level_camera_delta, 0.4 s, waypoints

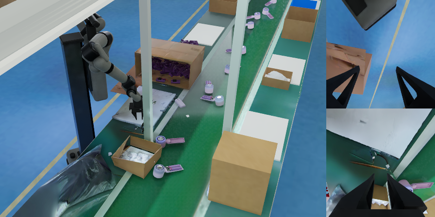R -142 1364 1803, 4 100 -4, 100 -4 1, 31. L -527 1441 2543, 0 100 1, -98 0 19, 89. Base. Camera 1449, 0 58 81, 100 0 0

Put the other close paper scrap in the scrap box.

R617523586503494502505 L500500500500500500500 B500500500
